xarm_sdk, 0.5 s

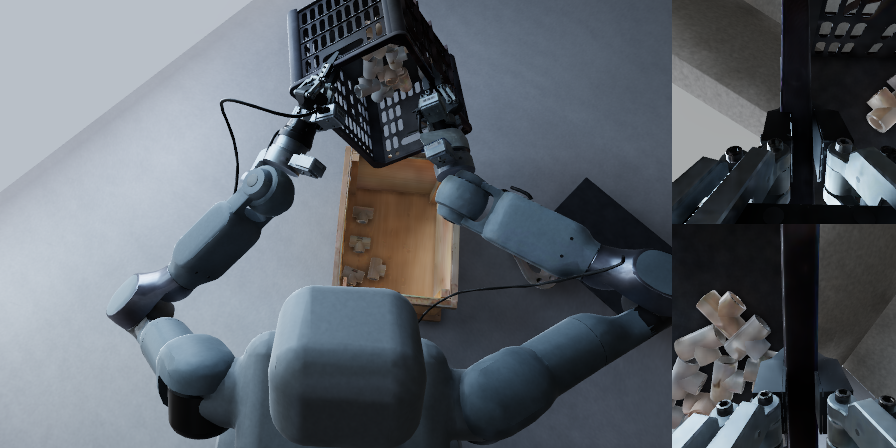R 657 -151 624, 98 18 -4, 18 -84 52, 14. L 631 39 685, 89 -40 20, -5 -53 -85, 11. Camera -13 6 1585, 32 2 -95, 5 -100 -1
right.set_servo_cartesian([656.7, -151.5, 623.9, 94.0, -58.7, 97.1])
right.set_gripper_position(116)
left.set_servo_cartesian([631.4, 39.4, 684.8, -77.0, -29.7, -120.7])
left.set_gripper_position(89)

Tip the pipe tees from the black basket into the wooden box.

right.set_servo_cartesian([606.1, -160.2, 612.2, 81.9, -54.1, 106.3])
right.set_gripper_position(0)
left.set_servo_cartesian([576.2, 34.7, 658.9, -67.8, -28.2, -125.9])
left.set_gripper_position(0)
